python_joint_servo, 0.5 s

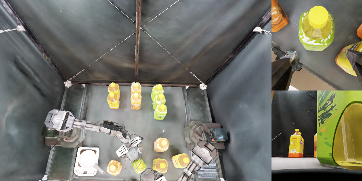R joints 49 29 -28 -37 98 103, -263 -68 218, 53 33 -78, 55 -84 2, 69. L joints -7 7 2 -35 54 62, -166 -3 241, -54 -39 -75, 56 -83 3, 68. Camera -214 13 1251, 43 -1 -90, 1 -100 2
right.servo_j([0.853, 0.514, -0.497, -0.654, 1.718, 1.791])
right.gripper.move(0.069)
left.servo_j([-0.126, 0.126, 0.038, -0.614, 0.946, 1.078])
left.gripper.move(0.068)

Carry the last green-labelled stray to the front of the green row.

right.servo_j([0.854, 0.540, -0.550, -0.682, 1.747, 1.810])
left.servo_j([-0.111, 0.125, 0.088, -0.649, 0.931, 1.126])
